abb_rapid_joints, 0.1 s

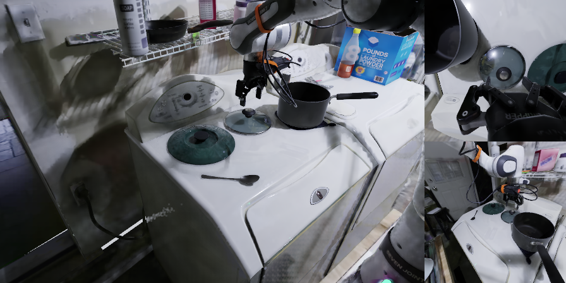R joints 0 25 -14 -100 6 124 -20, 644 -130 94, 0 -1 -100, -10 99 -1, 88. Camera 0 525 561, 65 -48 -58, -59 -80 0
MoveAbsJ [0.5,25.0,-13.6,-99.6,5.5,124.2,-20.1], vmax, fine, tool0;
g_MoveTo 87.6;

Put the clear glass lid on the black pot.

MoveAbsJ [0.0,27.3,-13.1,-99.6,6.4,126.2,-20.7], vmax, fine, tool0;
g_MoveTo 87.2;
